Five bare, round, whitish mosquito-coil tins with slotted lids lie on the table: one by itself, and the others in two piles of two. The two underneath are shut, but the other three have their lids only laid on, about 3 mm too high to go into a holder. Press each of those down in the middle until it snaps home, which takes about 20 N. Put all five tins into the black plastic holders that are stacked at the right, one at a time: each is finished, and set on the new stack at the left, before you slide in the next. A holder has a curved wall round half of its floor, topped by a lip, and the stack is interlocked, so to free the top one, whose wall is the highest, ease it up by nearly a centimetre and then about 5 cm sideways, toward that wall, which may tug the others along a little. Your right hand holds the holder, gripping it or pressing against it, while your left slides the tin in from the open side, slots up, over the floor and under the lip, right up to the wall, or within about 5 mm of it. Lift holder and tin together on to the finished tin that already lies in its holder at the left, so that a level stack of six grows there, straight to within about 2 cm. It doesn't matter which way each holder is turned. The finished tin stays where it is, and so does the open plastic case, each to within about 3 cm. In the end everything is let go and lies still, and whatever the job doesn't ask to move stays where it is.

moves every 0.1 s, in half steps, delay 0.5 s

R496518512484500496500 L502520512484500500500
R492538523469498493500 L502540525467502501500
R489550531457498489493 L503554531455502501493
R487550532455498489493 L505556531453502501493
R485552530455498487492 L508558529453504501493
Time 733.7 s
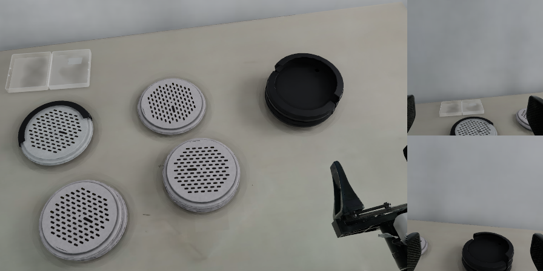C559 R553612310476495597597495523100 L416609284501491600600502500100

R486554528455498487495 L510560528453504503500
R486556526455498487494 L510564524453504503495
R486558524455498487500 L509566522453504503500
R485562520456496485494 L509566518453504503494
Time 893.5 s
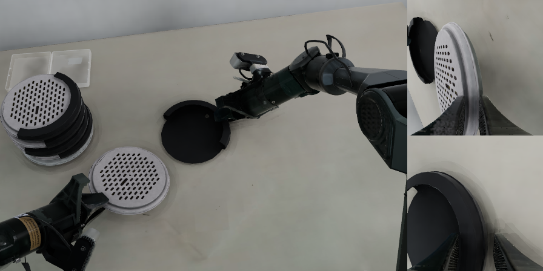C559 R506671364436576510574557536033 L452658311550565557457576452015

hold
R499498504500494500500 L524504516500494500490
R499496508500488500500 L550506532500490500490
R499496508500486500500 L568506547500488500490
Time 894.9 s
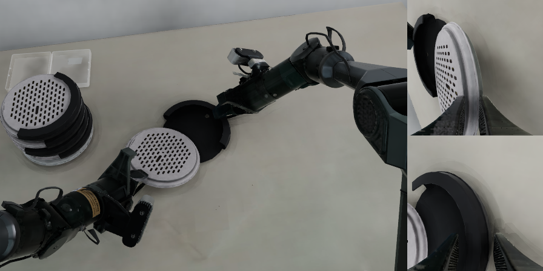C559 R505670365434575503569559543033 L470662326544565562463576447014

R496500499 L496512485502502500511
R496500499 L503494492504502499507
R496498499 L510492502
L521488523
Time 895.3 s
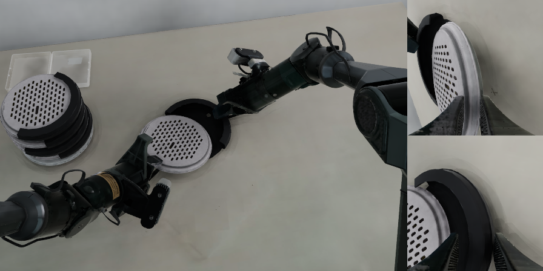C559 R505670365434575503569559542033 L473667332543565562463576446022

L531488537
L534490544
R498498500 L534496542
L531498535
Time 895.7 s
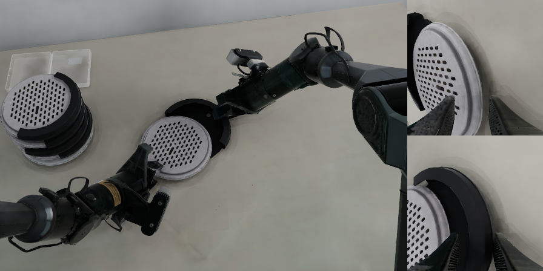C559 R505670365435576503569558542033 L473670330543566562463575446032

L530500529
R498498500 L525500522
L522500517
R500504500 L517500509
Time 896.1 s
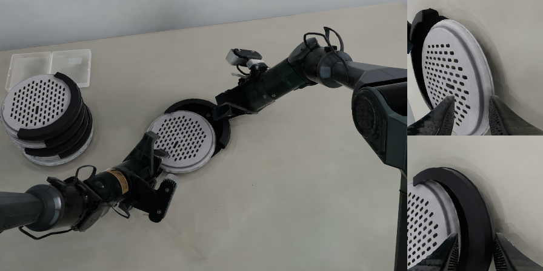C559 R504670365435576503569558543033 L477668339543564564465577447032

R502512500 L512500502
R502516500 L507494493
R502520500 L502490486
R502520500 L499480482
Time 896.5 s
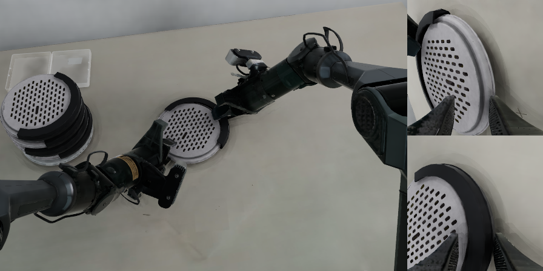C559 R504670365435576503569558543033 L479668343543564563464577447032

R502516498 L495472477
R500514498498502502467 L493460477
R500512498498502502467 L491454476
R503500496498502502478 L492450474
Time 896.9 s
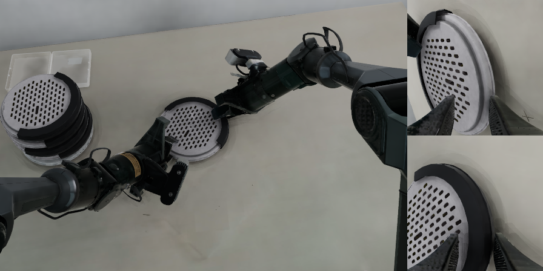C559 R504671365435576504569557544033 L479668343543565563464576446032

R501486496498500502478 L490448474
R501464496498500502478 L488446474
R501442494 L486446476
R501446496 L488464484
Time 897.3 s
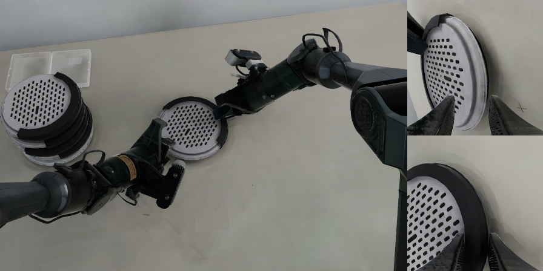C559 R504671365435576504570557543023 L478664340544564563464576447032

R500460500 L491480491
R500476502 L495492495
R500484502 L496494497
R500484502 L496492497
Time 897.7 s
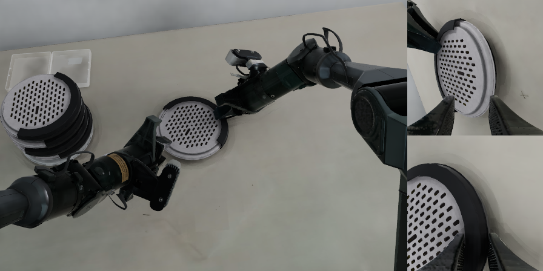C559 R505669365435576504570557543022 L477655336544564562464577447032

R500484502 L496492497
R499484504 L498492498
R499488504 L498496498
R500494502
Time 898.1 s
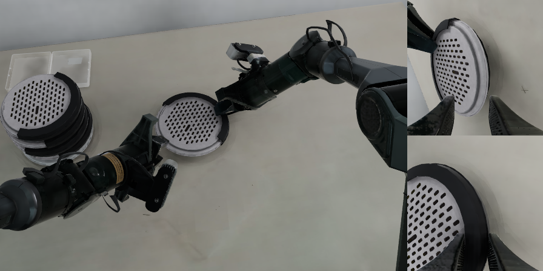C559 R505666365435576503570558542022 L477654335544564562463576447032

hold
hold
hold
L483500477498500502500
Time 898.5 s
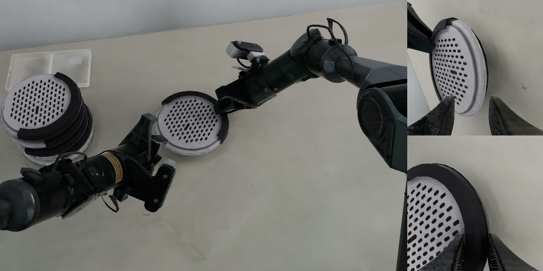C559 R504664365434575503569558543022 L476653335544565562463576447032

L465502452495500503500
L470502459
R484478496500504500490 L466502456496498501500
R467456493500510500490 L462498448496496501500
R469456493500510500490 L467498454
R461452492500510500490 L477498468
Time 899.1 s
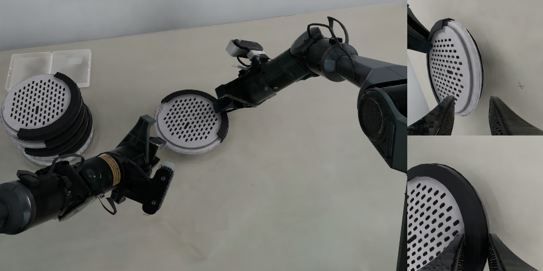C559 R504664365434575503569558543022 L473653330543566561461575446032

R461448492500512498490 L481498477498498500500
R455438493500516498490 L481498479
R464448498502512500490 L488498484
R462446500502514500490 L490498486
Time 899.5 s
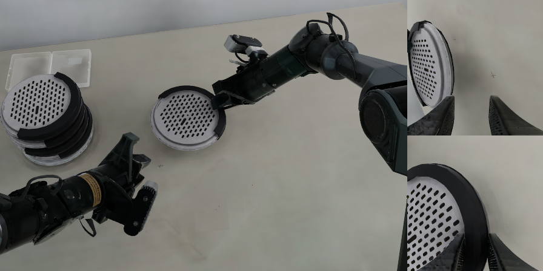C559 R501658364434575505570559541022 L468653323542568560461573444032

R460442500502514500490 L492498489
R456432499502516500490 L492498489
R461444502504512501490 L495498491
R452454499504516501490 L501496496
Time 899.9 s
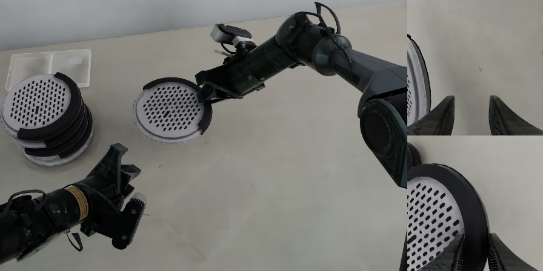C559 R494649362435576508573559536022 L464653319541569560461572443032

R440462497502520498490 L502496500
R426462495502524500490 L504496503
R443468499504518501490 L504498503
R439478503504520503490 L504498503
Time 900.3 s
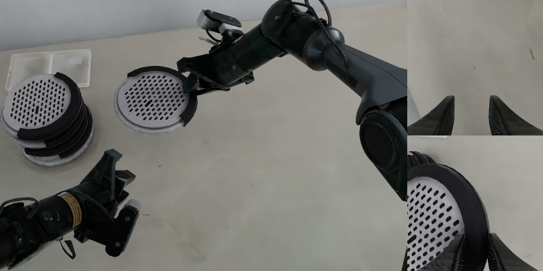C559 R487640360436576511575558531022 L463653317540570560461572443032

R431486502504522501490 L504498503
R420490504504528501490
R437498502504520501490
R437504502504520503490
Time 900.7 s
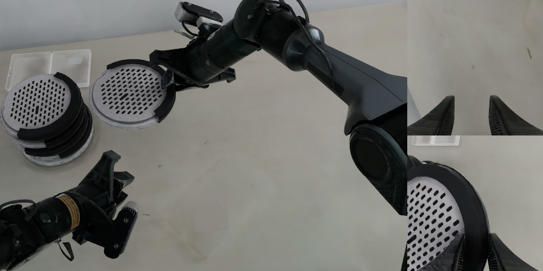C559 R477635357439577516578557524022 L462652316540569560461572443032

R429504503504522503490
R424502507504526503490
R415500499504526503490
R412502496504526503490
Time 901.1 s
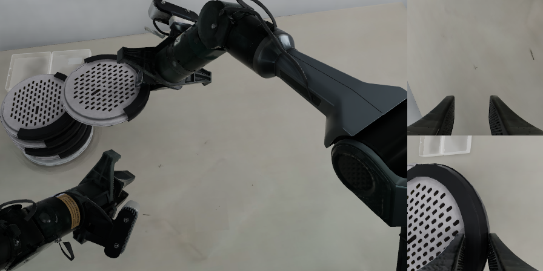C559 R466633355442578522581556516022 L463652317541568560461573443032

R413504497504524503490
R416506495504524501490
R416508493502524500490
R438506497502518500490
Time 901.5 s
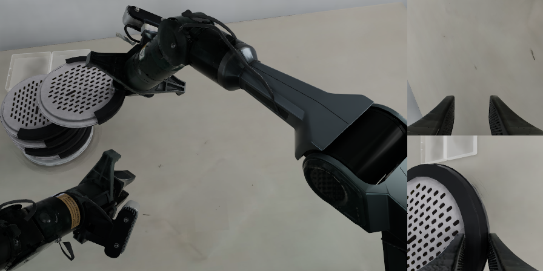C559 R455634354446579528583555505022 L463652317541568560461573444032

R456516499504514501490
R465524501504510503490
R478528509504508503490
R484530510506504503490
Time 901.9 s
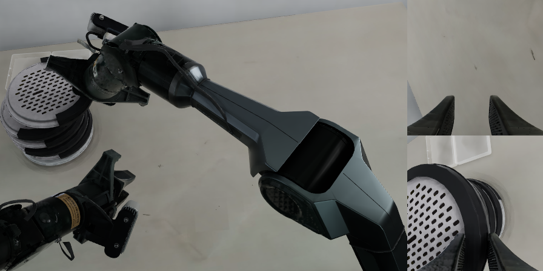C559 R440635352451579536584554493022 L463652317541568560461573444032

R488516510506500503490
R488506510507500505490
R491506509506500503514
R493506507506500503514
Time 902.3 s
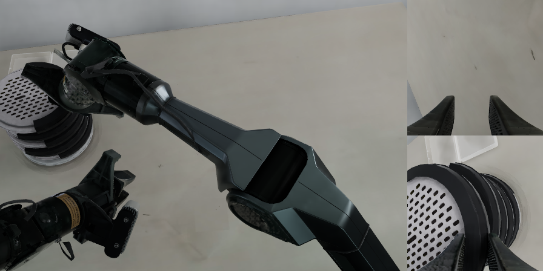C559 R436639350454580538584553488022 L463652317541568560461573444032

R493504507504498503511
R493506505
R495506503
R498508502
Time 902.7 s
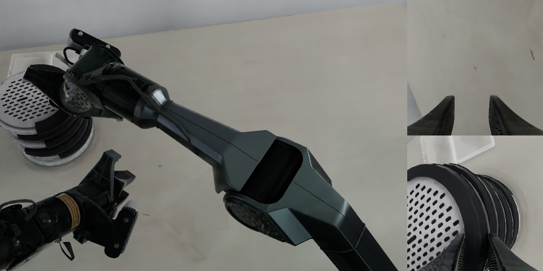C559 R435640351454580539583554488024 L463652317541569560461573443032

R509492493
R521476483
R528448478502500500509
R521426481505500505509
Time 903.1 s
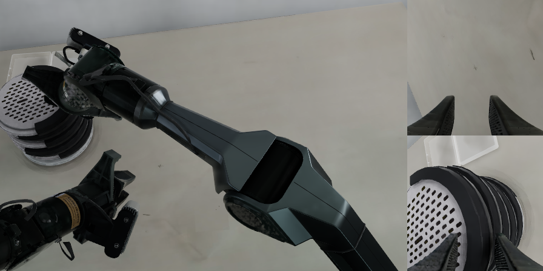C559 R434640352453578540582556488034 L463652317541569560461573443032

R514432486505500507500
R512444490503500507517
R509458491503502505517
R509464491501502504508
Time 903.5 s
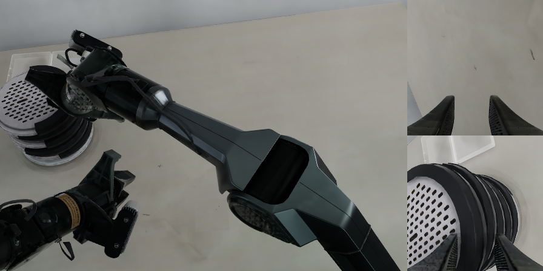C559 R437637349453579540583555489041 L463652317541569560461573443032

R507468493501502504500
R507470493
R505474495501500504500
R507476495
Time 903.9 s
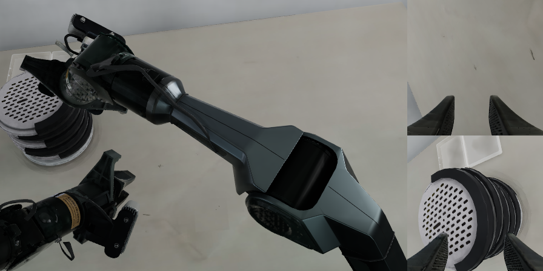C559 R439628348451576542581557491059 L463652317541569560461573443032

R507476495
R505476495501500504500
R505482495
R505486497
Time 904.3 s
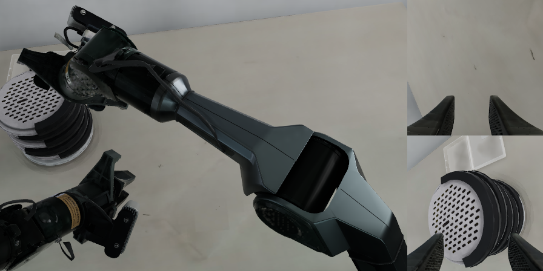C559 R439624348450575543580559492059 L463652317541569560461573443032

R503490496
R502492498
R502492498
R500492498
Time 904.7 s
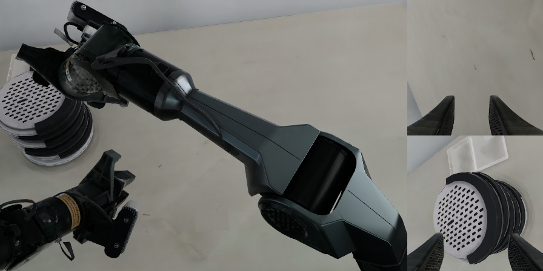C559 R440621347449574544580560492059 L463652317541569560461573443032

R500494498
R500496498
hold
hold
hold
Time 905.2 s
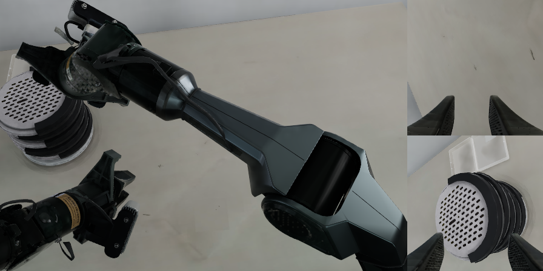C559 R440621347448573544579560492059 L463652317541569560461573443032

hold
hold
hold
hold
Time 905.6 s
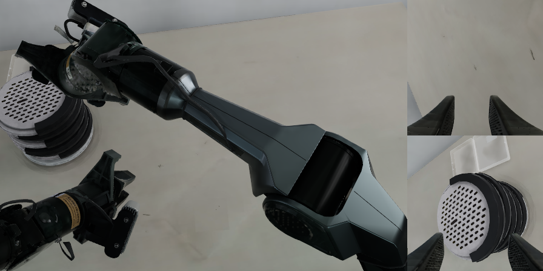C559 R440620347448573544579561493059 L463652317541569560461573443032

hold
hold
hold
hold
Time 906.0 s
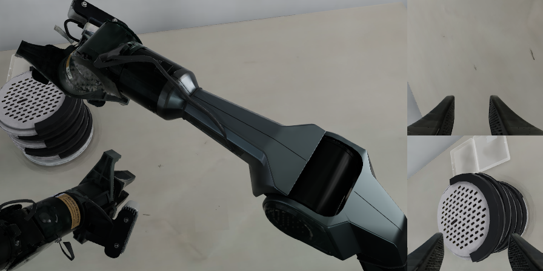C559 R440620347448573544579561493059 L463652317541569560461573443032

hold
hold
hold
hold
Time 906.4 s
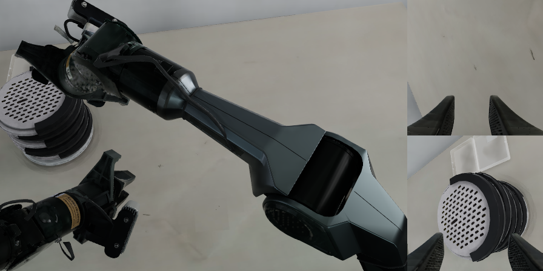C559 R440620347448573544579561492059 L463652317541569560461573443032

done
